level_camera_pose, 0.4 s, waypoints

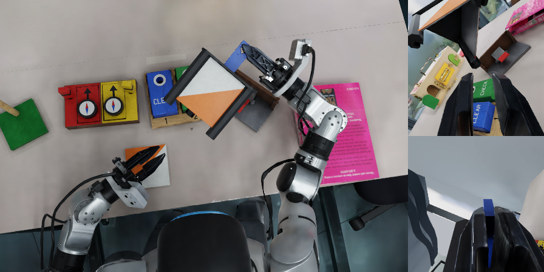R 81 688 332, -77 -27 58, -5 93 37, 8. L -90 756 137, 78 5 63, 43 68 -59, 16. Camera 921, 0 97 23, 100 0 0
R520672333423473558495593537008 L478689284578505563543568441016

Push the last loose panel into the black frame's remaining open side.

R530674337422474558496593536000 L478693285572537559531559425017
